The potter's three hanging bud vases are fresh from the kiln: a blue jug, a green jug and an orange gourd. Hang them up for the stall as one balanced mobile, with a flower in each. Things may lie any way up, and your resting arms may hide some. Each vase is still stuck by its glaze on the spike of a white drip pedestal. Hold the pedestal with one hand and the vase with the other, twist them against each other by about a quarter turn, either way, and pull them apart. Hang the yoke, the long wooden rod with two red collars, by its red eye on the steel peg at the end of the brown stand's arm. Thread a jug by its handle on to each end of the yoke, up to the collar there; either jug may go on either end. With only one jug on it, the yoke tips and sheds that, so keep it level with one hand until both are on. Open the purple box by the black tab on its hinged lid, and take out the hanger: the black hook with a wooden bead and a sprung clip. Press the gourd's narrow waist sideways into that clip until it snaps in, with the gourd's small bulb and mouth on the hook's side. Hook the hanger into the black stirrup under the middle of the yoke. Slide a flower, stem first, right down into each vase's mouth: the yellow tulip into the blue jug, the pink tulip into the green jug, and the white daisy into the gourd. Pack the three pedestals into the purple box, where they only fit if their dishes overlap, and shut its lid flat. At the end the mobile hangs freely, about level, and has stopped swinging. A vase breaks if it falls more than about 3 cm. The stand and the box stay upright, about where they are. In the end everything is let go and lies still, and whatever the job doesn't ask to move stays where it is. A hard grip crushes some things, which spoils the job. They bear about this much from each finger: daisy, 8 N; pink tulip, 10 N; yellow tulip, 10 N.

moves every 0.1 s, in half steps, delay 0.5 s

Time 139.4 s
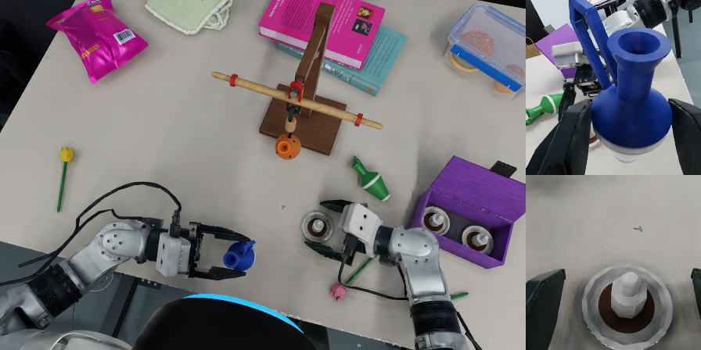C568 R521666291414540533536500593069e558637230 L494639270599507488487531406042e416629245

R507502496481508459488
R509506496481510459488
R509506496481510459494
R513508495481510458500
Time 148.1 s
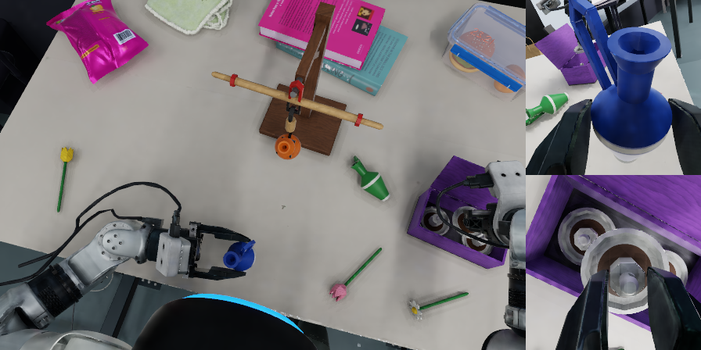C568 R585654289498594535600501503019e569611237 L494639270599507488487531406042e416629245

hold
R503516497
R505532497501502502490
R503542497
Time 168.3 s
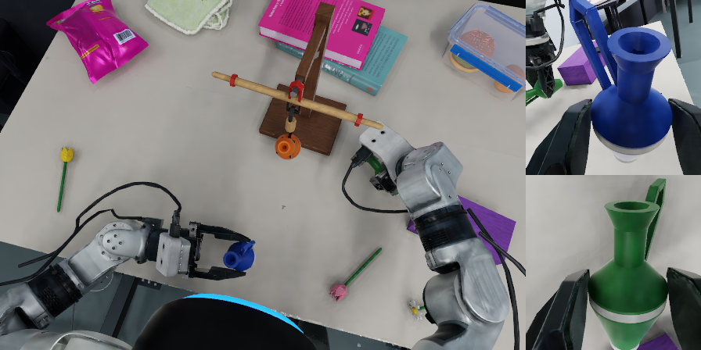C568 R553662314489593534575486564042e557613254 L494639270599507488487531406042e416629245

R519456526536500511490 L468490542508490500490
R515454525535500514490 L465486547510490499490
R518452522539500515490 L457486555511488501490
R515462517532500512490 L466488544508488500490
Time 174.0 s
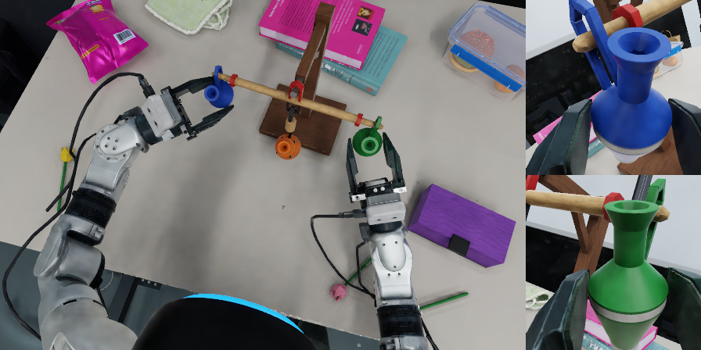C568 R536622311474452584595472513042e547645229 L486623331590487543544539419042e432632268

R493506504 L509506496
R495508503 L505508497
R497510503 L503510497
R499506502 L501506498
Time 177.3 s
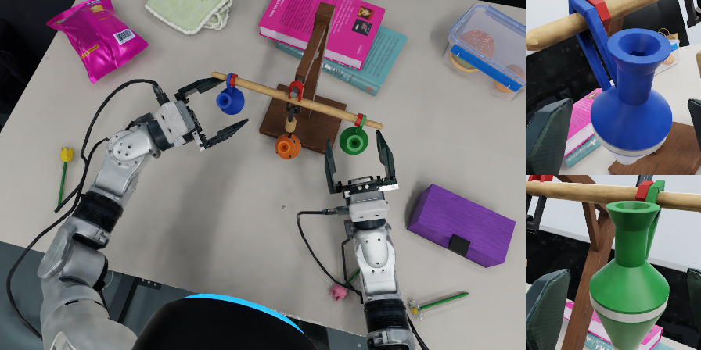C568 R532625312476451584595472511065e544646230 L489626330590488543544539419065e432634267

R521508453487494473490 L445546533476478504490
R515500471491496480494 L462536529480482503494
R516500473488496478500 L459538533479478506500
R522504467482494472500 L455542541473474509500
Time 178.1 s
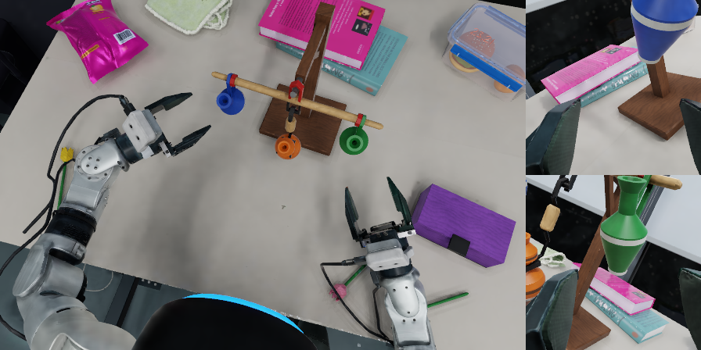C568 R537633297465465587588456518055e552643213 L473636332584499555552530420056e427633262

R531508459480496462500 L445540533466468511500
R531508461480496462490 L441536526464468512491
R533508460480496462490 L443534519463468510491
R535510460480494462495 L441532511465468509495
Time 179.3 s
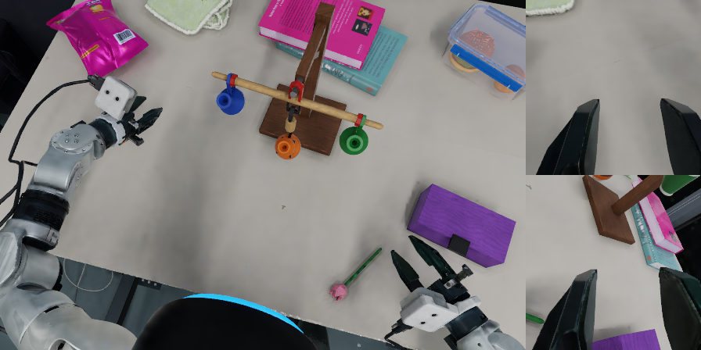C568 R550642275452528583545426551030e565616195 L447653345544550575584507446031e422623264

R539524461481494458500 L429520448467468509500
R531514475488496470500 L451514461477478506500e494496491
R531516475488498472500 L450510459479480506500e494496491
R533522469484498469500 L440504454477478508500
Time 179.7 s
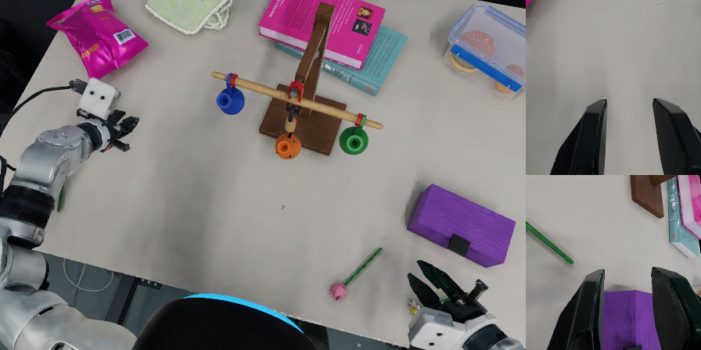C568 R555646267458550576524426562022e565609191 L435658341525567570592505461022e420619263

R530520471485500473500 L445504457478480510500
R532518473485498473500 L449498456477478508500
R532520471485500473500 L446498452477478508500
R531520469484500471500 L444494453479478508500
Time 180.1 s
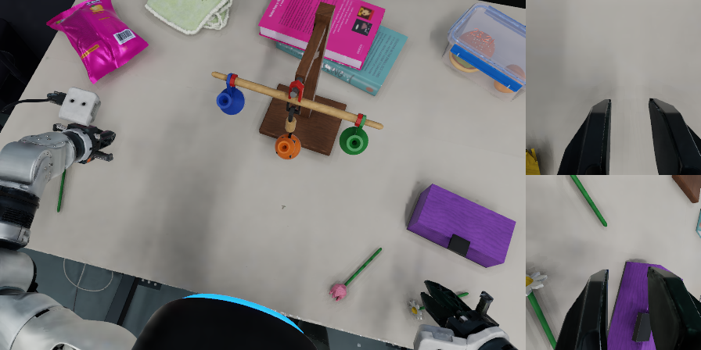C568 R559650260466565568505429570019e563605189 L425662334512579560597504476020e418616262

R528516474488500476500 L454494458483482505500
R526512481491500480500 L461496463485484504500
R523510484492500484500 L467496467486486504500
R521510484492502486500 L473496474488488503500
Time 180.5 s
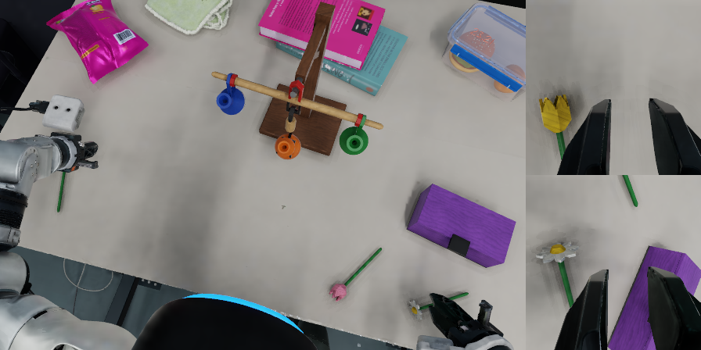C568 R563654255475575561493436576019e562604187 L416662327501587550599507486020e417614261

R519508487493502489500 L475496478490490503500
R517506487496502491500 L476498479493492504500
R515506488494502491500 L478500479493492504500
R515504488494502491500 L478498481492492502500
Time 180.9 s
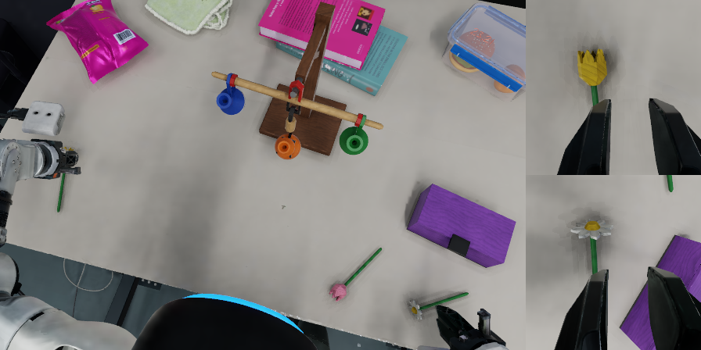C568 R565657252484582555484442580019e561604186 L409661321493591541599510494020e416611260

R516504490494502491500 L479494483492492502500
R516502492496504493500 L481498484495494503500
R513502493497504495500 L484502486495494503500
R511500495 L488500493
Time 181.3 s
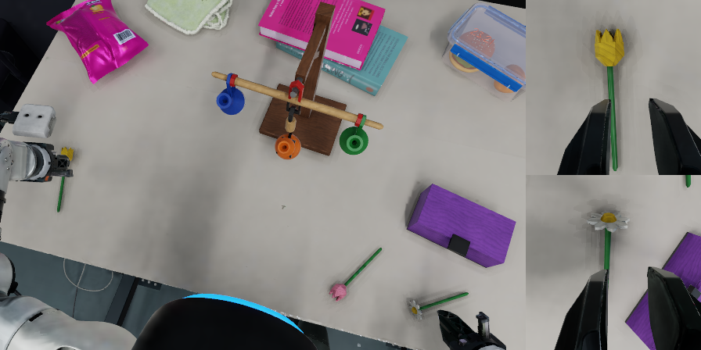C568 R567659250488584553480446581019e561604185 L406660318490593536599511498020e416609260

R511500495 L491498496
R511500495 L490502492
R511500495 L489502490
R510500497 L490500494
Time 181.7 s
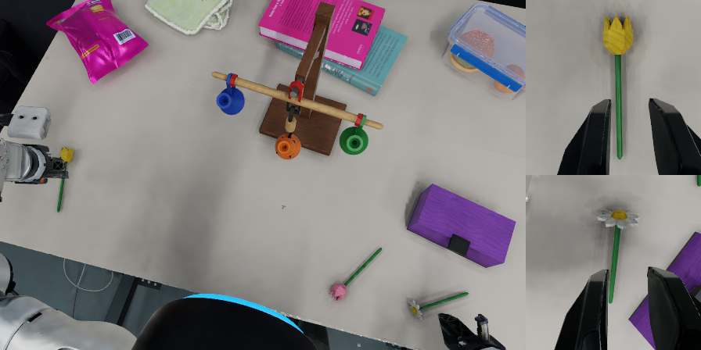C568 R567660249490585551477448582019e561604185 L405660316489594534599511500020e416608260

R506500498 L493500498
L496498499
hold
hold
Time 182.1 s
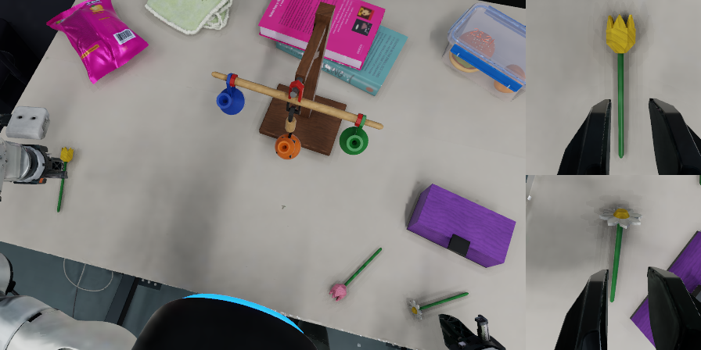C568 R568660248491586551477449583019e561604185 L405660316489594533599511501020e416608260

hold
hold
R499518513502506499500 L500522508
R500534523502510499500 L499540513
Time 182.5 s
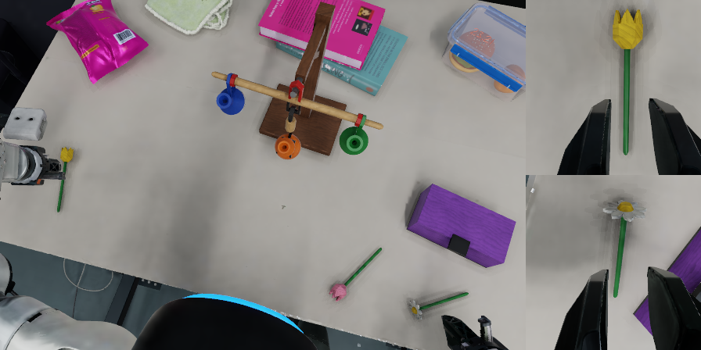C568 R569660248493586550478449583019e561603185 L403660315488594532599512502020e416608260

R497536521502510499500 L495540512
R495534514500506500500 L492536508
R495530512 L494532508
R495530514 L494534508
R498522507 L495524505499500502500
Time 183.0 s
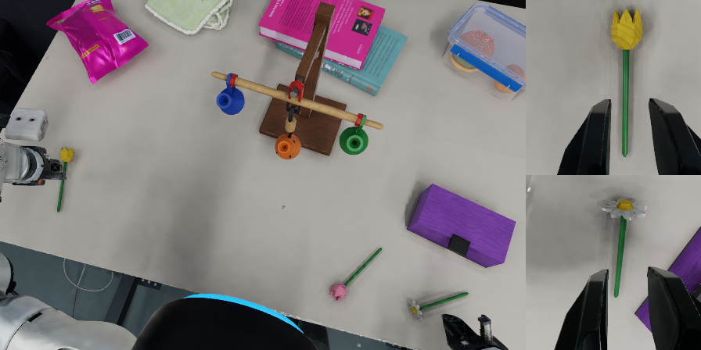C568 R569661250494586551480449583019e561604185 L404661316488594533599512502020e416609260

R497520505 L497520505
R498516507 L497520503
R498516509 L499522504
R496516509 L497522505
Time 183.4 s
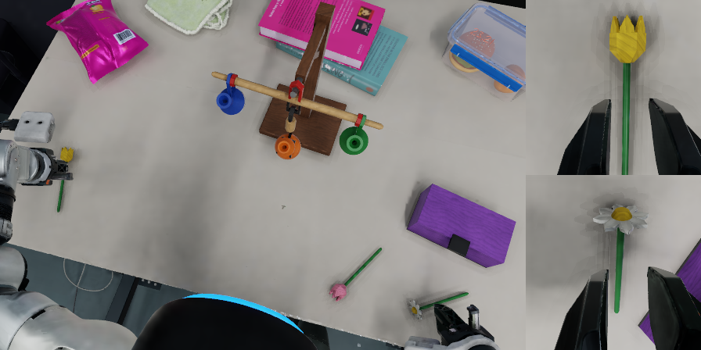C568 R569666253496585552483448584019e562608188 L403667318488594533599511502020e418612263

R496514507 L499518504
R497512505 L499516502
R499510502 L500514500
R497506505500500500487 L502510499501502502487
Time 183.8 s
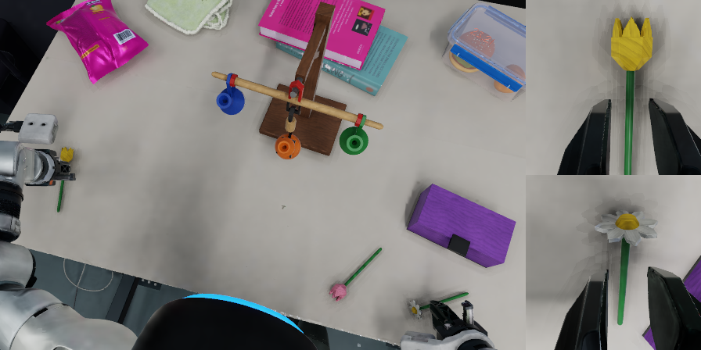C568 R569669254496585552484448584019e563610190 L402670319488594533599512503020e419614264

R497502503500500500487 L502508499501502502487
R497500503502500499494 L504506501500502500494
R494500502 L504504501
R494500502 L504504501
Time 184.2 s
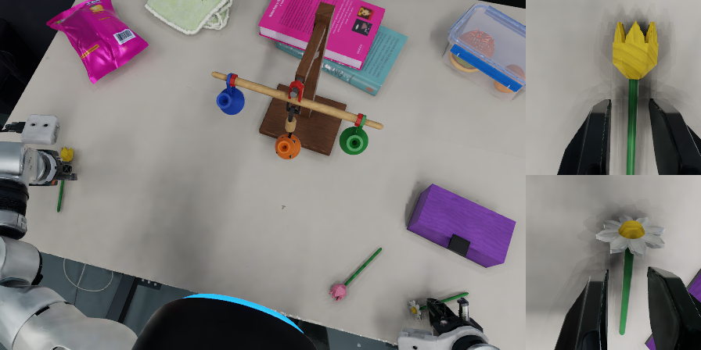C568 R569671255496586552484448584019e564611191 L402672320488594533599512503020e420615265

R496500501 L504504501
L504504499
L504504499
L504504499
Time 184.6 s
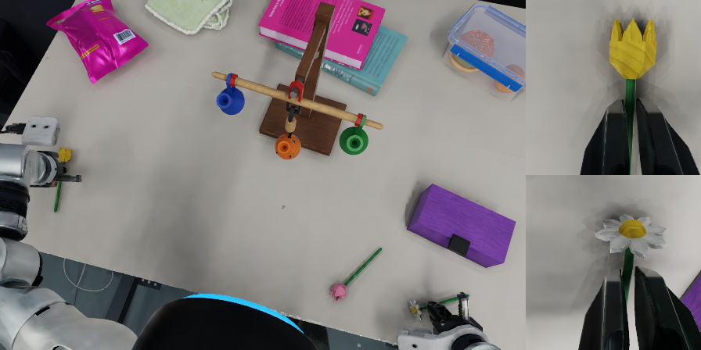C568 R569672256496585552484448584005e564611191 L401673320486593533599513503005e420616265

L502504499
L504504499
L502504499
L502502499
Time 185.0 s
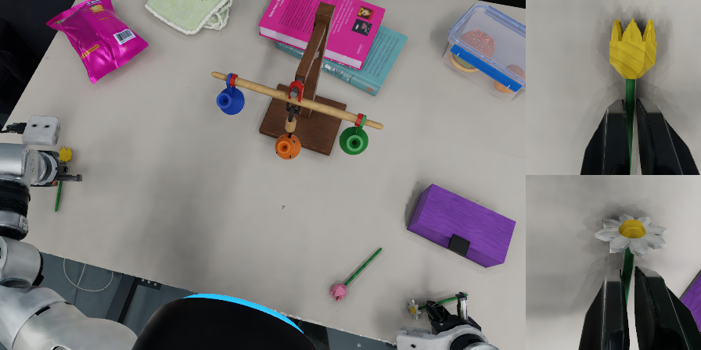C568 R568672256496585552484448584005e564612191 L401673320486593533599513503005e420616265

L502502499
R498470501 L506474498
R497440503 L508444500501500498500
R486422516504500509500 L524428506506502492500
R477416531510500514500 L531426517512504491500
R462430537510502524500 L556444523519506485500
R450440538512502528500 L566456524522508482500
R459460532509502525500 L558464522523506484500
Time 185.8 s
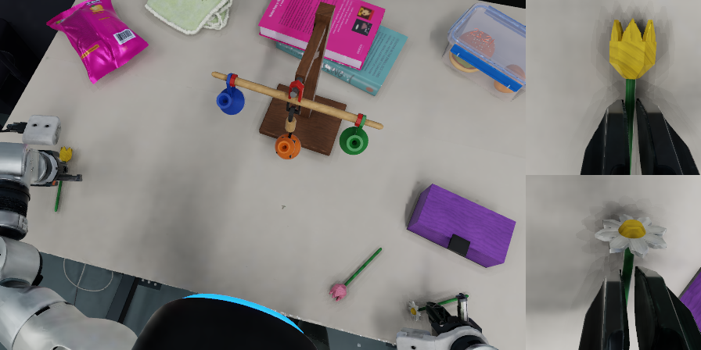C568 R568670255496586551484449584005e564611190 L402671320487594533599513502005e420615265

R457464532510502524500 L565464528526508481500
R453464535512502528500 L574468528527510478500
R453468533510502529500 L570468529526510481500
R451468534508504531500 L571462527528508480500
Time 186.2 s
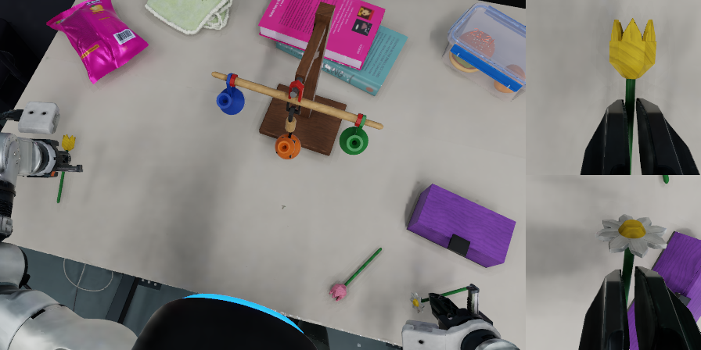C568 R563658259488583555490444582005e564607189 L409662321494592538600507499005e418612263

R446466537509504533500 L575462524529508478500
R452470531508504529500 L565466518528508480500
R450470532508502529500 L567460518530510480500
R445466535511504532500 L574460514532510479500
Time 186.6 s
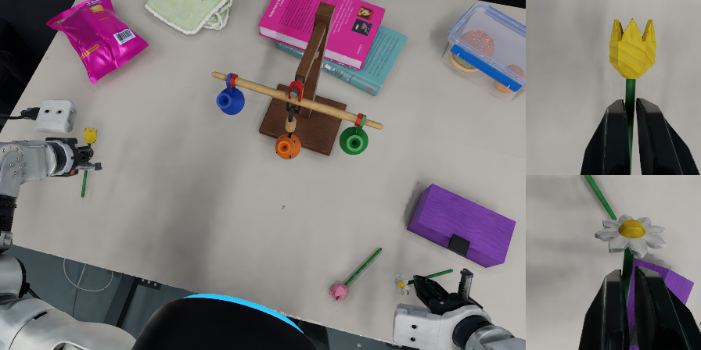C568 R556651265477576560500438578005e565607191 L421659324507587549600496494005e416615259

R454470531510502529500 L563464510526508481500
R452472529508502529500 L562462507528508480500
R447468535509502533500 L566460501530510480500
R454472529507502527500 L558466499526508483500
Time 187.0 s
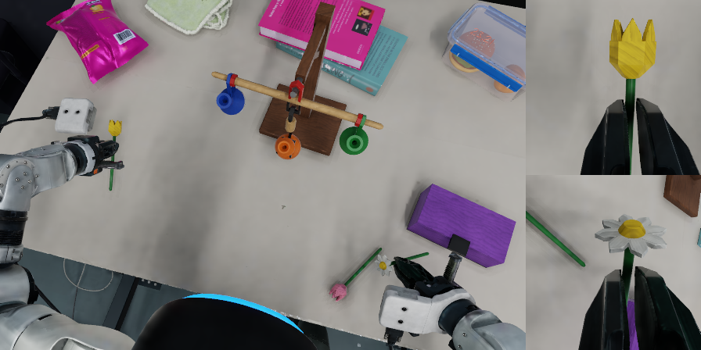C568 R547645271465567565513435574005e566609194 L433657326519579559598485488005e416620257

R453476527506504530500 L559462495528508482500
R448470532506504531500 L563464488530508480500
R455474526505502528500 L553468488527508485500
R455478524503502528500 L552462486529508484500
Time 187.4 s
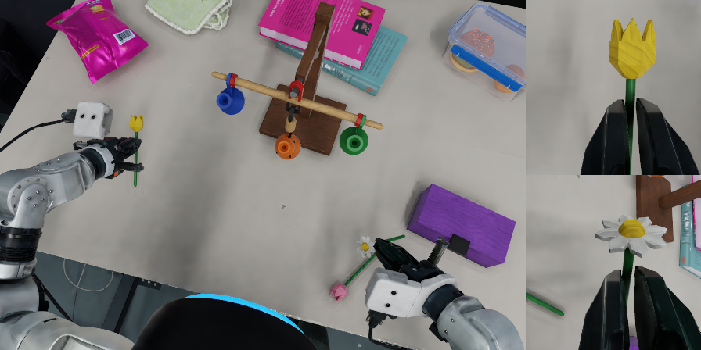C568 R538639277455555571526432569005e568610199 L444654326532567567595475480005e418626253

R450472532506502531500 L560464478530510482500
R454474529507502527500 L554472478525508483500
R455480526505502528500 L555470473527510485500
R450474530508502529500e492532550 L562470467528510482500
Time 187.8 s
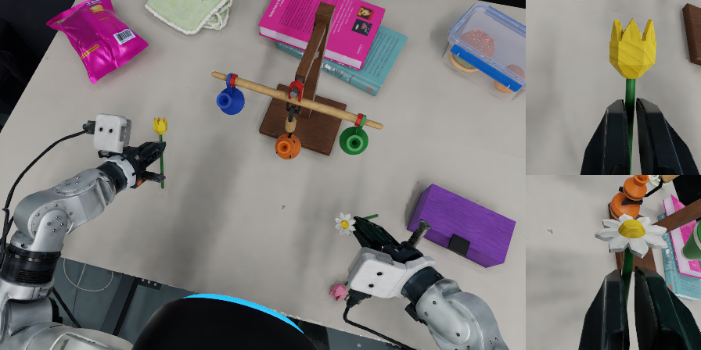C568 R530633283448541575539434564005e570614205 L456650324543552573590466471005e420633248

R456472528509502525500e492526548 L556474469525510483500
R453476527507502525500 L557470466526510483500
R454472529507502527500 L558472462526510483500
R454470529509500527500 L556474461525510483500
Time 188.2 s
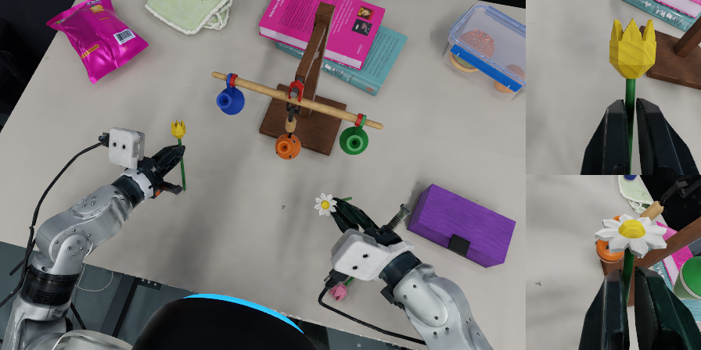C568 R522628289443528577551439560005e569620212 L465646320552536578584461462005e423639243

R464480528508502521500 L535478476516508492500
R470482527507502517500 L517486487510506497500
R475482523507502513500 L509492494
R478486518507502511500 L507494494
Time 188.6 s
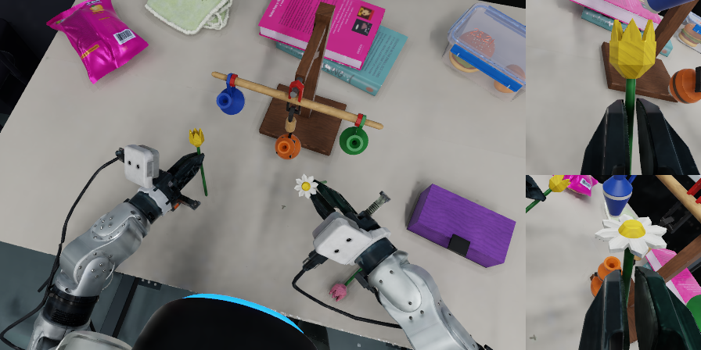C568 R513623294441513579562445556005e567626220 L475643315559519579577457453005e428644237

R483486515506502509500 L507496494
R487490514506500507500 L505496495
R489492513507500504500 L503494497
R487494514507500504500 L503496497
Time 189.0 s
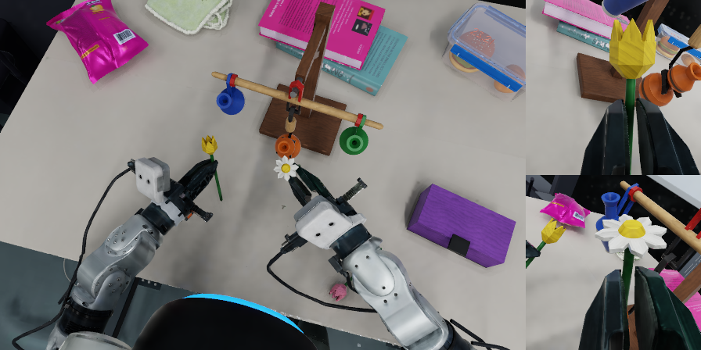C568 R507619299440502580570453554005e562632227 L479641311562510578573457447005e431646233

R487492514507498504500
R487492514507498504500
R490490509507498502500
R490488503506498500500
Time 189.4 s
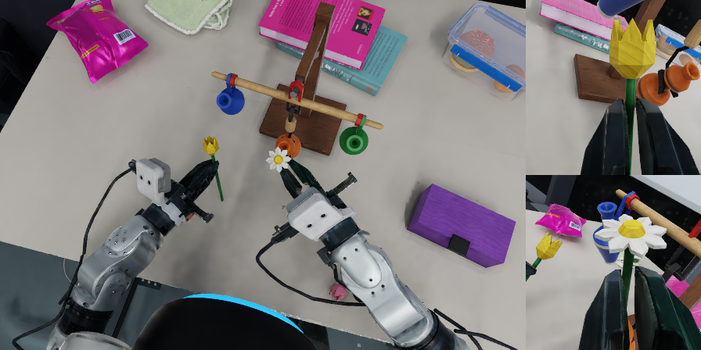C568 R504619301442497581574457552005e559635230 L480641311562509578573458446005e431646233

R494486500506498500500
R494484500506498500500
R494486500506498500500
R494486500506498498500
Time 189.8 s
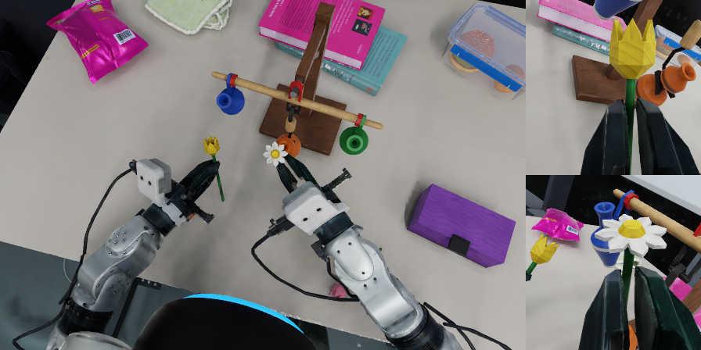C568 R503620304442495581576459551005e557636232 L480640310563508577573458446005e431646233

R496490499
R498494499
hold
hold
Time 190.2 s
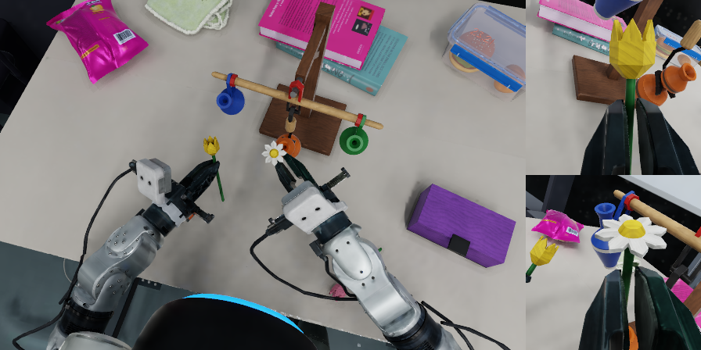C568 R503620304442494581576459551005e557636232 L480640310563509578573458446005e431646233

R499502502
R499504504504498501500
R502510508
R502512508
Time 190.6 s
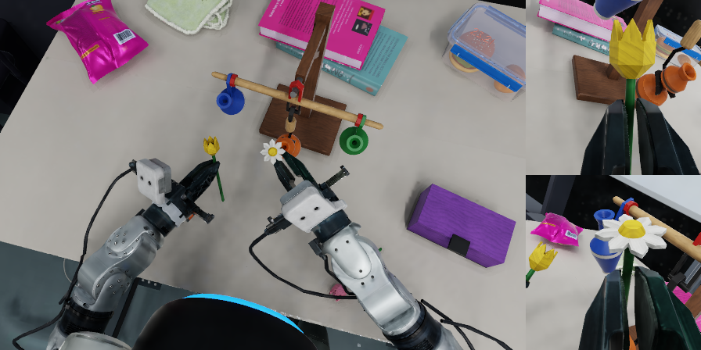C568 R502619304442493581575458550005e557636232 L480640310563509578573458446005e431646233

R502518508500500500500
R503522510
R505526511
R507528513
R508532514
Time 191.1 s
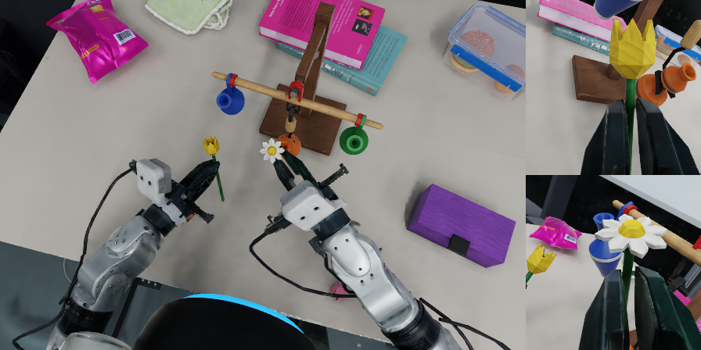C568 R502619305441490580575457550005e557637233 L480640310563509578573458446005e431646233

R507536517
R507538517
R508536516
R507532513
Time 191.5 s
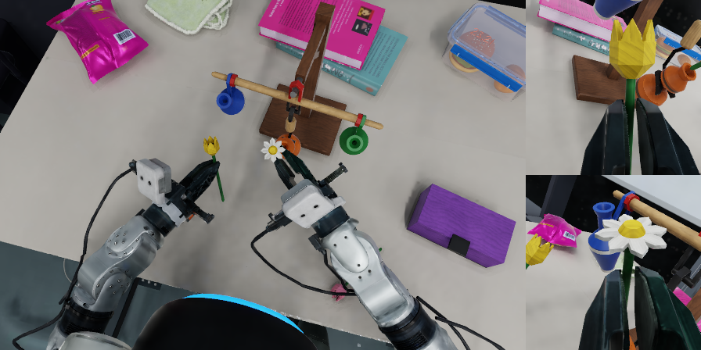C568 R503622306441490580575456550005e556638232 L480640310563509578573458446005e431646233

R504520507
R502516506
R502516506
R502518508
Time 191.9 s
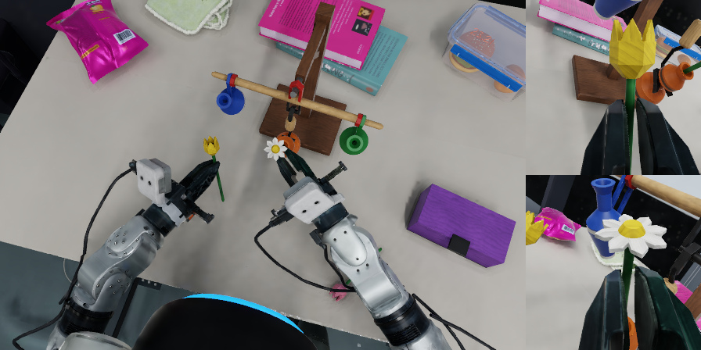C568 R504627309441490580575456550005e554639233 L480640310563509578573458446005e431646233

R502516508
R502516508
R502512506
R501506504
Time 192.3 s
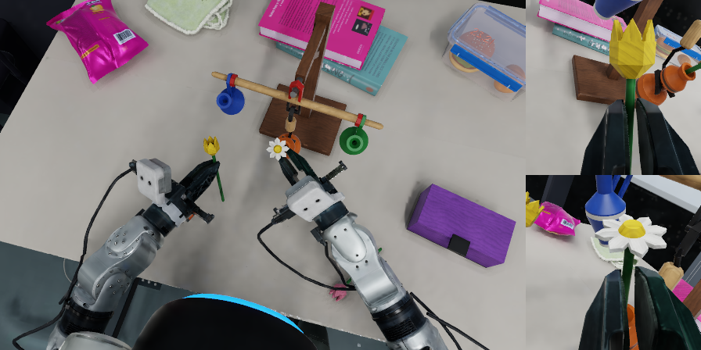C568 R505631311441490580575456550005e553639233 L480640310563509578573458446005e431646233

hold
hold
hold
hold
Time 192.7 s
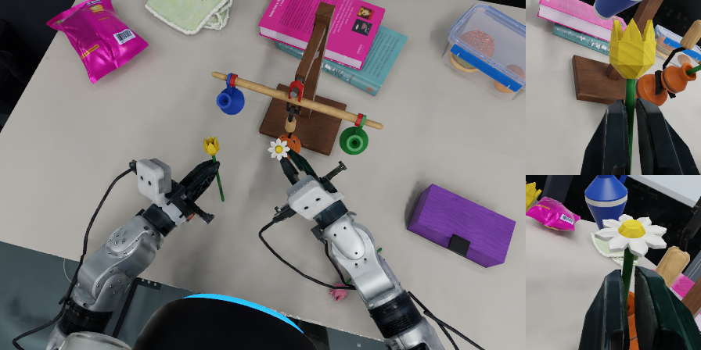C568 R505633312441490580575457550005e552640233 L480640310563509578573458446005e431646233

R498500501501498502514 L498470501512498499500
R500500500501498502514 L498438501524498498500
R500500500500500500508 L497430503528498497500
L497424503532498498500
L496418501534498497500
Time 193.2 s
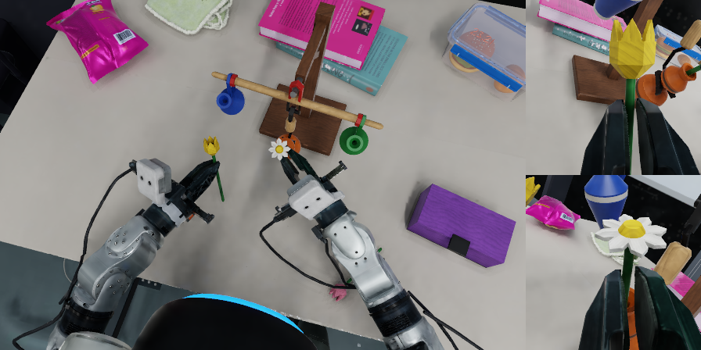C568 R505634313441490580575456550005e552640233 L480640310563509578573458446005e431646233

L496428501531498498500
L496426501532498498500
L496420501536496497500
L496436501531498498500
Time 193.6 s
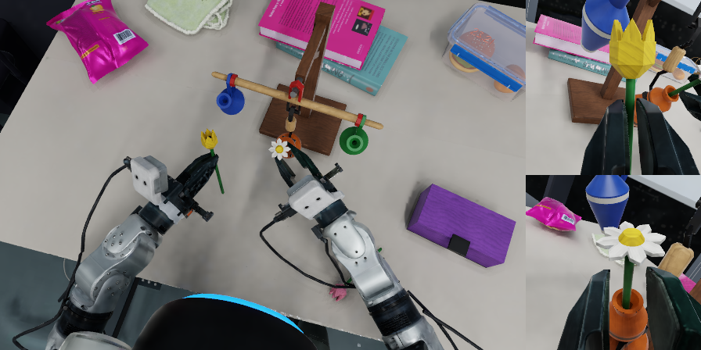C568 R505634313441490580575456550018e552640234 L481632310562499578572463442005e431646234

R518504475501498498500 L496438499532498498500
R537506451 L496434499536498497500
R530502457 L494448502528496497500
R531492459503492497500 L494454502528496497500
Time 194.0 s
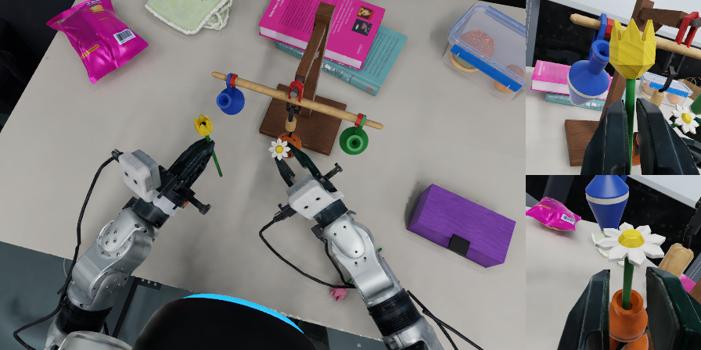C568 R505634313441490580575457550018e552640233 L480619310562483577572473436005e431646236

R544498453503488489500 L494448502534496497500
R538500463502492491500 L496458501528496497500
R538498463503488489500 L498466501528498497500
R549502458503482481500 L498464501532498498500e512502522
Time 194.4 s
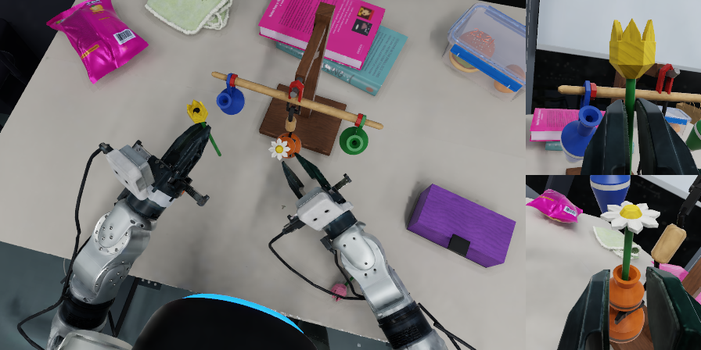C568 R509636308440492580574455550018e555639229 L481608309561467572572486432005e432646240

R547506467502486483500 L499470502526498497500e509500520
R549506466501486481500 L498474501529498499500
R556512461500482475500 L499474498534498497500
R548510469499488480500 L498480501528498497500
